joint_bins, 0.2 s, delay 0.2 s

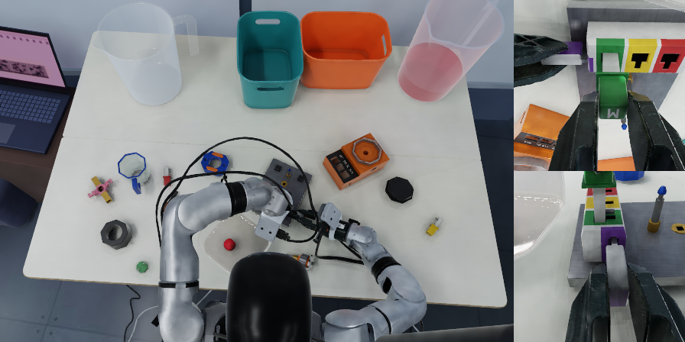R joints -37 -57 62 22 58 -27 41, 295 -85 30, 37 89 -25, 92 -39 -1, 12. L joints -115 26 -104 13 20 -31 -44, 303 -37 90, 31 -14 -94, 40 92 0, 17. Camera -16 21 990, 41 1 -91, 5 -100 1

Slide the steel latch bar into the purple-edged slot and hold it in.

128 128 128 128 128 128 128 0 130 126 128 134 128 123 130 1
